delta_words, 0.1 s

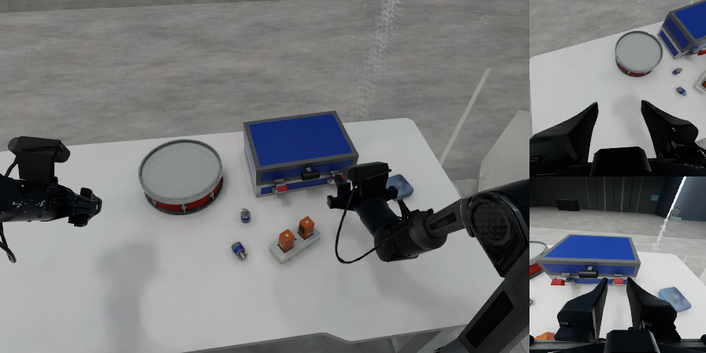R 194 608 517, -20 34 92, 98 0 21, 29. L -319 517 378, 7 81 58, 99 0 -12, 69. Camera 723, 1 76 65, 100 -2 0

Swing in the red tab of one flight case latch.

R right 5 down 19 near 1 tipnear 3 tipright 1 close 8 L right 0 open 1
